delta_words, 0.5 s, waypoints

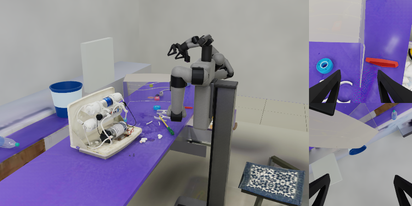R 127 392 2030, -72 63 28, -61 -39 -69, 89. L 156 633 2049, -3 49 87, 100 1 3, 50. Camera 833, 0 34 94, 100 0 0

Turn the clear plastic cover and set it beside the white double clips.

L right 3 down 26 away 50 cw 1 close 25
